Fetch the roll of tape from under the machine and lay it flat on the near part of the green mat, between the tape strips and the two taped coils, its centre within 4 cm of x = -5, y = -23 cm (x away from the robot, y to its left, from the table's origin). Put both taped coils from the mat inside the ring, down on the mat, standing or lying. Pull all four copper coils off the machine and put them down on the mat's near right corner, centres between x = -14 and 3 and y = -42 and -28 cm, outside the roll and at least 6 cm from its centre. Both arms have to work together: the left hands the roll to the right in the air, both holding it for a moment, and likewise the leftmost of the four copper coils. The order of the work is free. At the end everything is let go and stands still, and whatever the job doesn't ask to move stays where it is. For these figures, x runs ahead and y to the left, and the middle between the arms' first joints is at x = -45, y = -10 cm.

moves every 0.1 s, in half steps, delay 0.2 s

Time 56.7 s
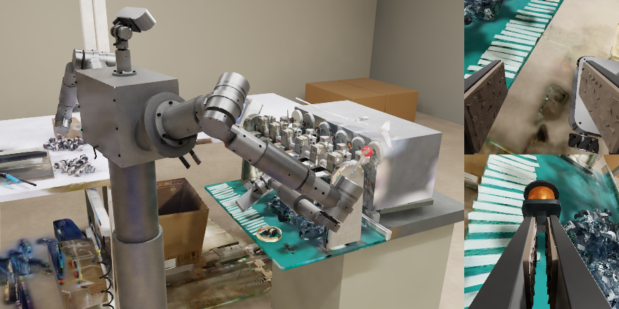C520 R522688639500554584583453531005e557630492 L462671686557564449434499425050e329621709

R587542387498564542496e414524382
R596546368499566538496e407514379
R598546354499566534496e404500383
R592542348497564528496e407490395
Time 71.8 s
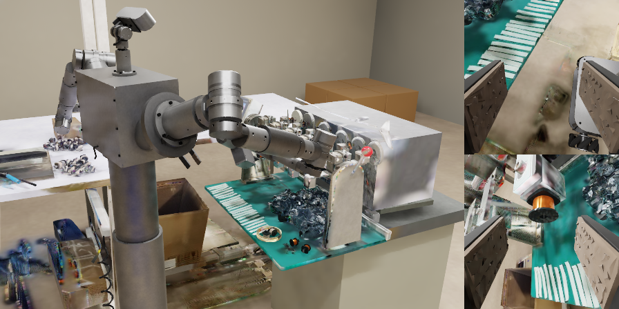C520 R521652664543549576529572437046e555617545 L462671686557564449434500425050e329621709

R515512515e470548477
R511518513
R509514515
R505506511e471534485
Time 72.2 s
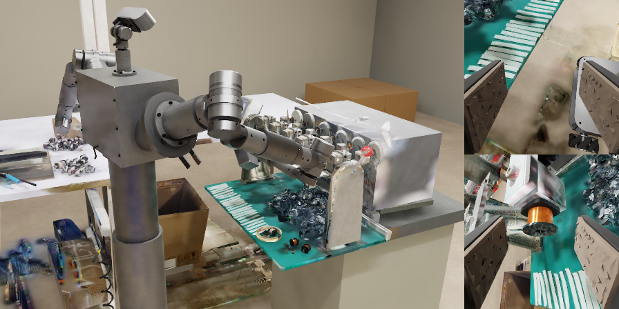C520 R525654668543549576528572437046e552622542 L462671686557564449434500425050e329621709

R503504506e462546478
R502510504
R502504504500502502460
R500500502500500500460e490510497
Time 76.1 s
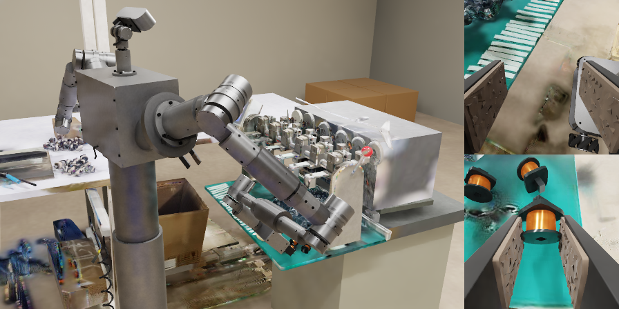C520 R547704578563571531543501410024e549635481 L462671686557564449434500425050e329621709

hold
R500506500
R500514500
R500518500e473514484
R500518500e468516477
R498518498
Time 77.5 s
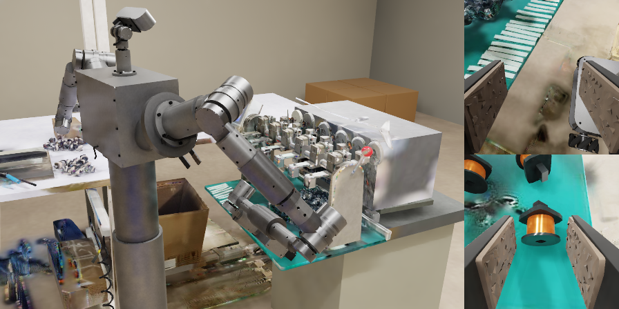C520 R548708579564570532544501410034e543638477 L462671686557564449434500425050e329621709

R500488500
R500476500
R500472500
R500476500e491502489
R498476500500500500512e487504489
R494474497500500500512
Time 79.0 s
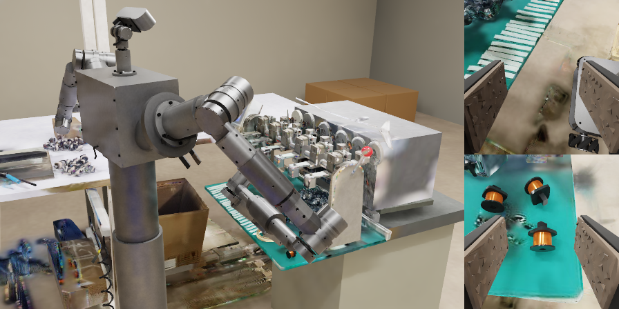C520 R546698578563570532544501410046e543638476 L462671686557564449434500425050e329621709

R452396809572506521500e484522699
R458424697545502514500e486510629
R432404699545498518500e473496638
R386364765561498532500e453480688
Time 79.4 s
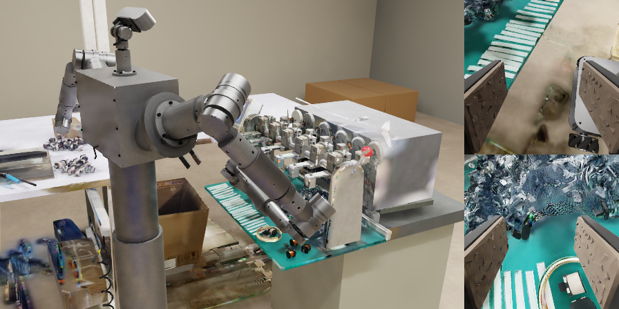C520 R541684625559560554537539416046e541642505 L462671686557564449434500425050e329621709

R409394681540494520500e464482629
R401406638533492517500e458476605
R382396650536494523500e447468616
R391410617528490519500e456470590
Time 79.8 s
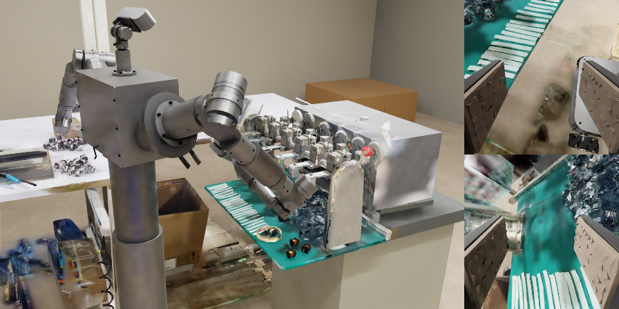C520 R525664662549549572531567433046e535640531 L462671686557564449434500425050e329621709

R452466542511496509500e481488532
R493494507
hold
hold
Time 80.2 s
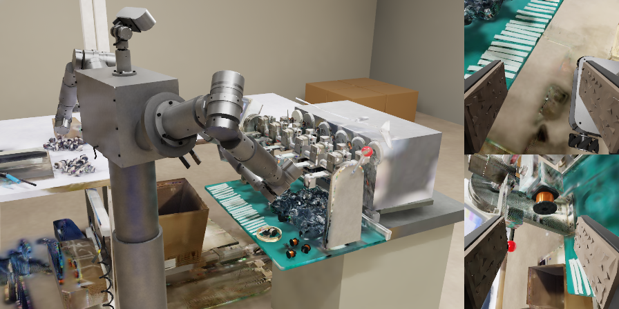C520 R508649682541541582524581447046e527635547 L462671686557564449434500425050e329621709

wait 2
R505506509
R510510517
R512510519
R512510521e470516495
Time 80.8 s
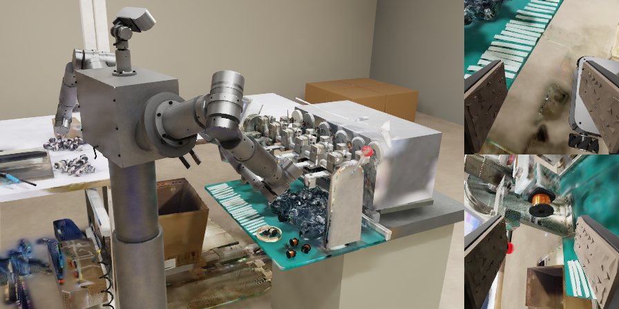C520 R509651683541541581524581447046e527635547 L462671686557564449434500425050e329621709

R512510521e463518493
R510516519
R510514521
R512512521
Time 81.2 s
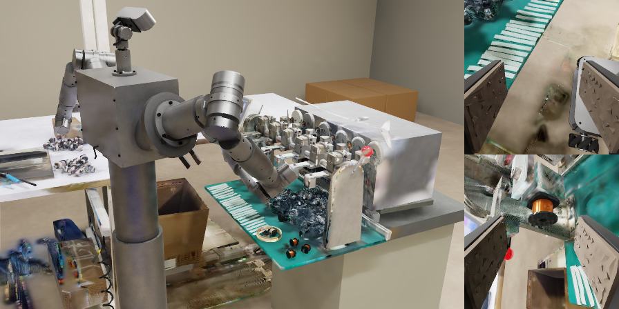C520 R512653688541541581523581447046e523637547 L462671686557564449434500425050e329621709

R512510519e474508502
R510508517e468512499
R505510511
R503506508
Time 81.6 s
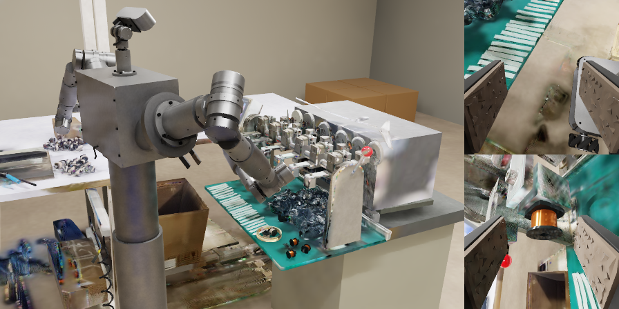C520 R514654692541541581524582447046e521637548 L462671686557564449434500425050e329621709

R503504508
R501500506500500500460e484506499
R500500502500500500460e484506497
R498504498500500500473
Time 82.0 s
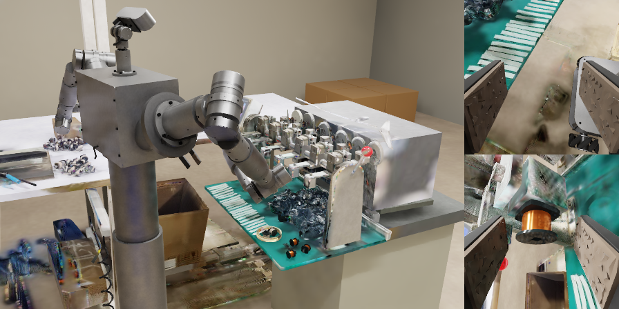C520 R515656694541541581523581447046e519637549 L462671686557564449434500425050e329621709

R500500500500500500476
R500500500500500500476
R500500500500500500476
R494500497
R488500495
R484500495
R488500495
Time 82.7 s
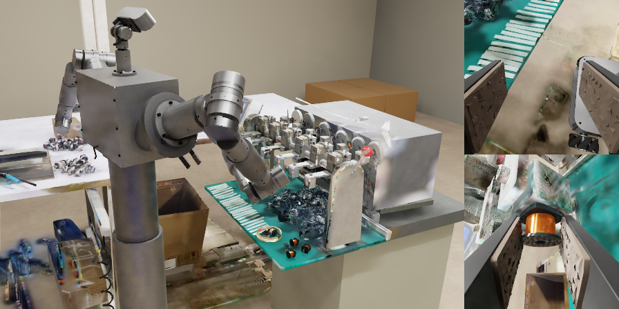C520 R515656694542541581524581447025e516638548 L462671686557564449434500425050e329621709

R490500495e481510492
R490500495e479510492
R488502495
R492500497
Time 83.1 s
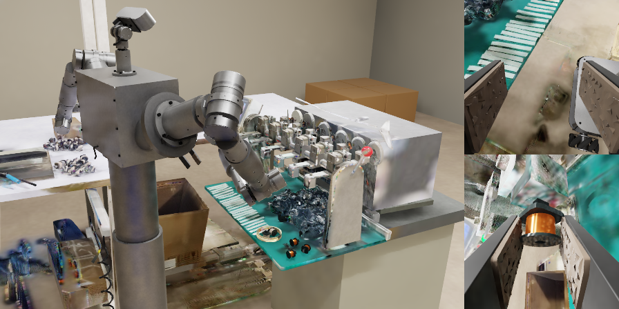C520 R512656693542541581524581447025e514639547 L462671686557564449434500425050e329621709

R492500497
R492500497
R490490495
R486480495
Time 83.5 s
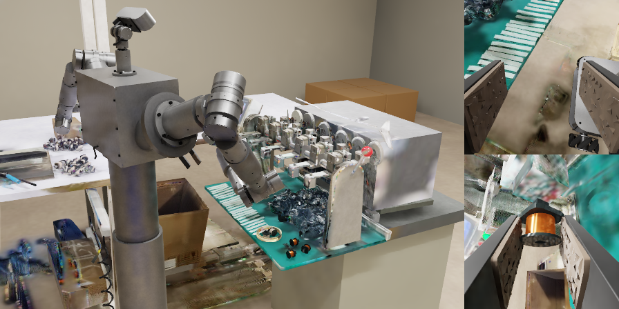C520 R511656692541541581524581447025e512640547 L462671686557564449434500425050e329621709

R488482497
R496492498
hold
hold
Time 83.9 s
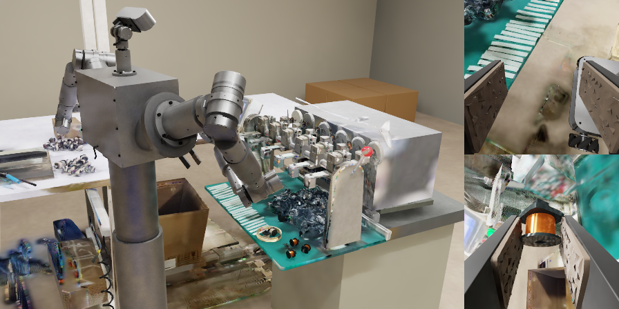C520 R509653691541541581524581447025e512640547 L462671686557564449434500425050e329621709

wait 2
R509510487496500498490e513502493
R535534449487500489490e545506474
R564574393472502479490e583508445
R586614333456502472490e612506418
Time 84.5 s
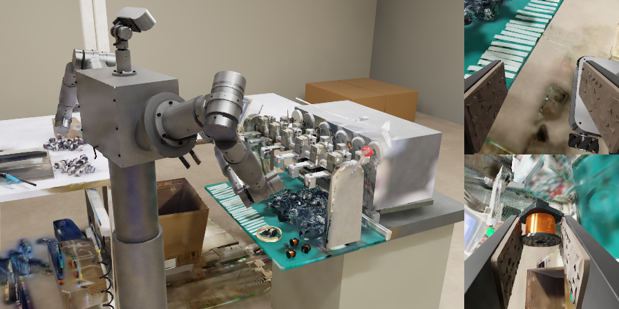C520 R510654689542542580525580445025e515640545 L462671686557564449434500425050e329621709

R593644277445502469490e624498391
R593660229435500468490e624486373
R588652199428498469490e614472368
R553584318457500484490e563480421
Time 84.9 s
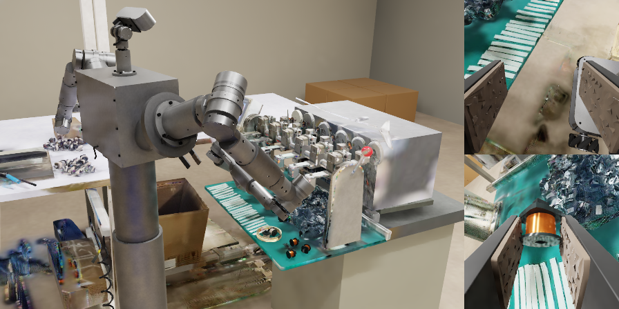C520 R526680650553557563539550422025e536640528 L462671686557564449434500425050e329621709

R543560331461500486490e548478432
R541562297455498486490e551470420
R535550333463500491490e538476435
R518516433486500495490e514490475
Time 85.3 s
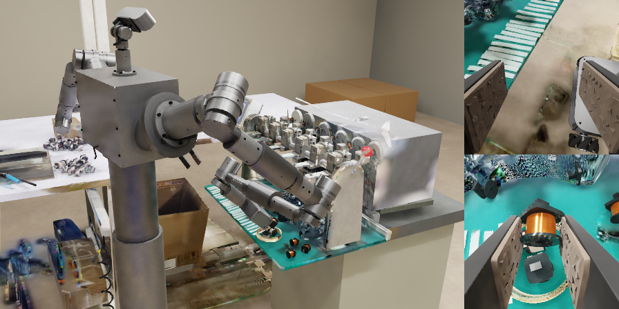C520 R537700604561569540544512411025e551636510 L462671686557564449434500425050e329621709

R503502488
hold
hold
hold
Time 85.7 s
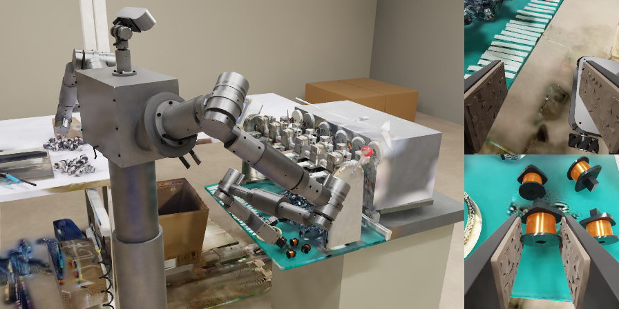C520 R541704589564570532544500410025e556633502 L462671686557564449434500425050e329621709

hold
R500506500
R500514500
R500518500e469526469
R500518500e457532460
R498518496
R498516498
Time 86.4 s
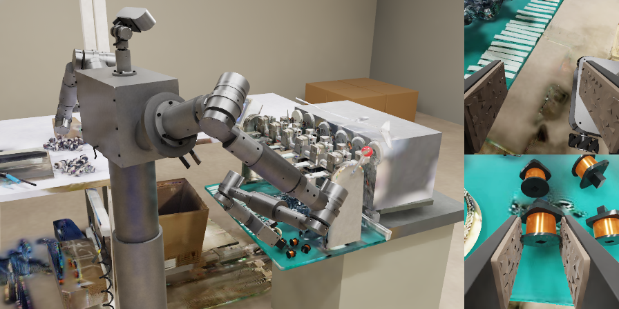C520 R541706590564570532545501410025e552636499 L462671686557564449434500425050e329621709

R500508500500500500514e478514482
R498502500500500500509e480514482
hold
hold
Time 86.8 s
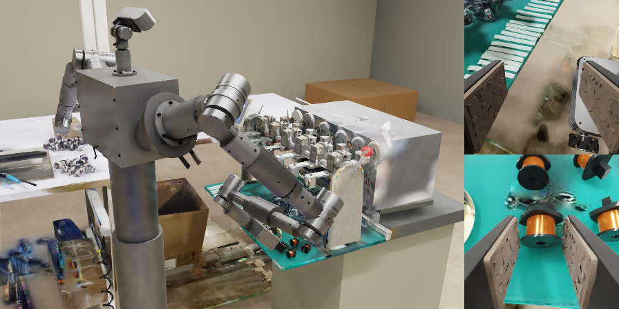C520 R541708590564570532544501410033e548639496 L462671686557564449434500425050e329621709

hold
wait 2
R500488500
R500476500
R500472500e480510480
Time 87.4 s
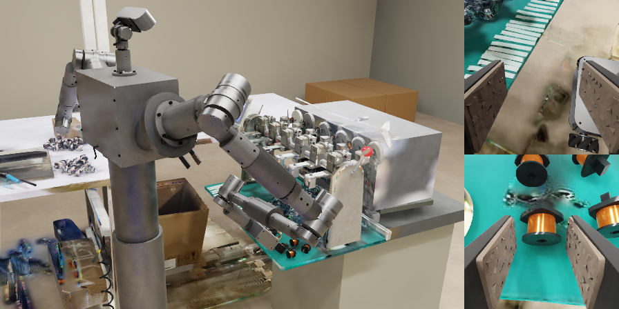C520 R541708589564570532544501410034e547639494 L462671686557564449434500425050e329621709

R502476500e472516475
R500478496500502502540
R496474498500502502540
R496472498500500500526
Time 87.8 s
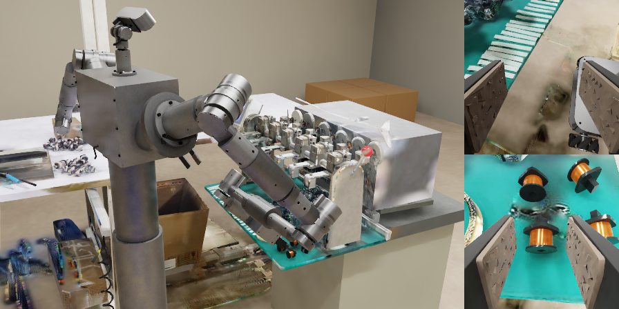C520 R541703590564570532544501410043e545640492 L462671686557564449434500425050e329621709

R496472498500500500505e485508491
R498484500e483508490
hold
hold
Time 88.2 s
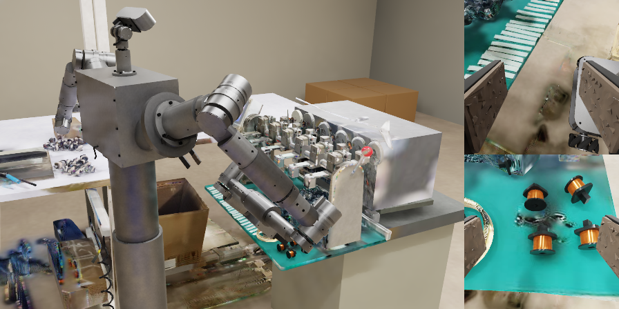C520 R540697590564570532544501410078e544641491 L462671686557564449434500425050e329621709

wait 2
R494490499500496500500e501498492
R482460496500484498500e502494474
R468426493502472496500e502490454
R465408487504468496500e503486442
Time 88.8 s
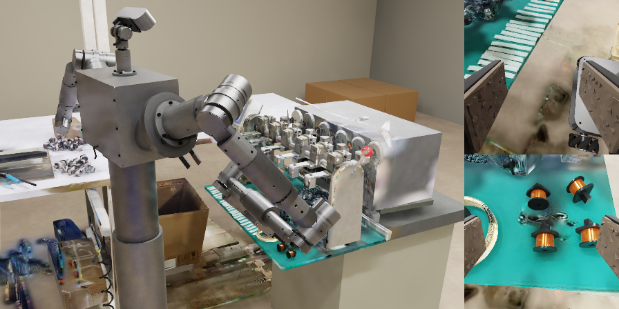C520 R539695589562570534547501412078e543641489 L462671686557564449434500425050e329621709

R467412485505472494500e501486446
R479438488505482494500e499490466
R492476495502492498500e499496486
R500496498
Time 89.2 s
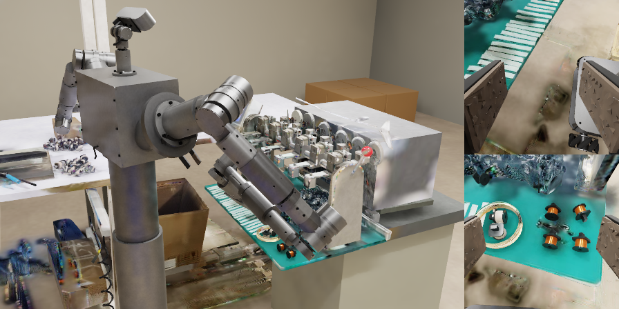C520 R532678587556567548564501423078e543639480 L462671686557564449434500425050e329621709

hold
hold
hold
hold
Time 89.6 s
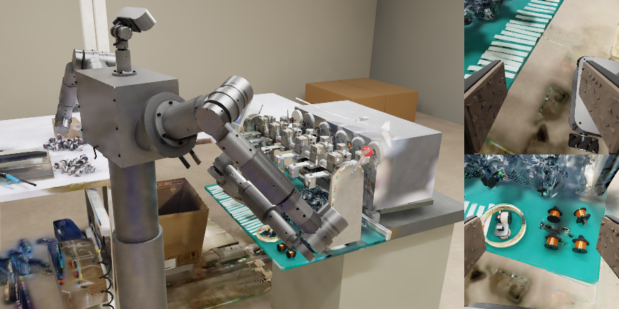C520 R531676587556567550566501425078e543638478 L462671686557564449434500425050e329621709

hold
hold
hold
hold
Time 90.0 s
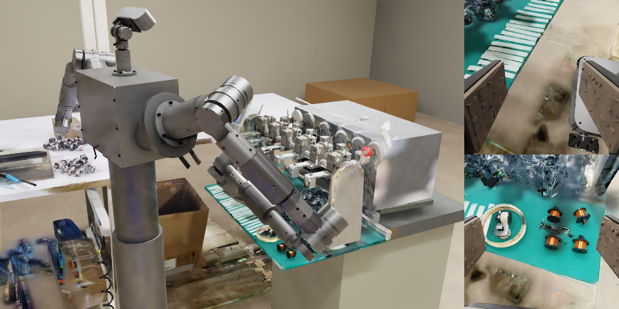C520 R531676587556567550566501425078e543638478 L462671686557564449434500425050e329621709

hold
hold
hold
hold
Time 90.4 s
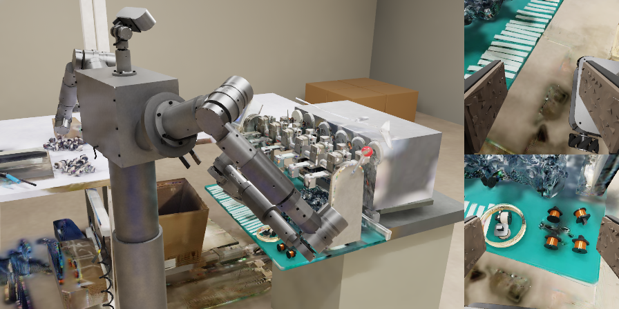C520 R531676587556567550566501425078e543638478 L462671686557564449434500425050e329621709

hold
hold
hold
hold
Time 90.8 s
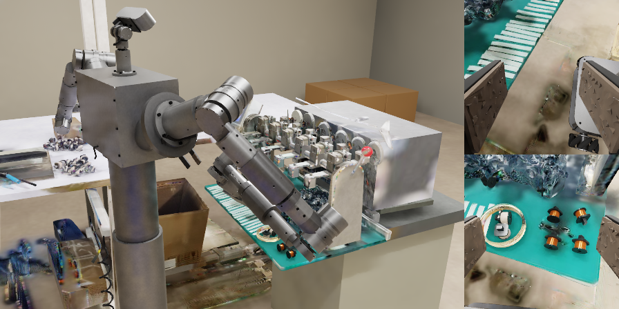C520 R531676587556567550566501425078e543638478 L462671686557564449434500425050e329621709

done
